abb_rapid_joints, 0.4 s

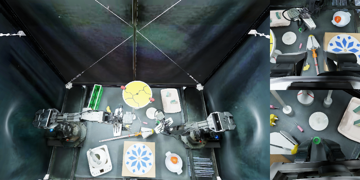R joints 3 -9 57 -60 37 107, 91 -190 57, 51 33 -80, 56 -83 2, 27. L joints -1 -8 -5 0 62 -1, -1 29 341, -1 -62 -78, -100 1 1, 31. Camera -204 -2 1250, 43 0 -90, 1 -100 1
T_ROB_R: MoveAbsJ [2.6,-9.2,57.5,-59.9,36.7,107.1], vmax, fine, tool0;
T_ROB_R: g_MoveTo 27.1;
T_ROB_L: MoveAbsJ [-0.6,-8.0,-4.7,0.4,62.5,-1.5], vmax, fine, tool0;
T_ROB_L: g_MoveTo 31.3;

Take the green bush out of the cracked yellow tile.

T_ROB_R: MoveAbsJ [2.9,-6.9,59.8,-64.3,34.5,112.4], vmax, fine, tool0;
T_ROB_R: g_MoveTo 0.0;
T_ROB_L: MoveAbsJ [-0.6,-8.2,-5.1,0.4,62.1,-1.4], vmax, fine, tool0;
T_ROB_L: g_MoveTo 32.2;
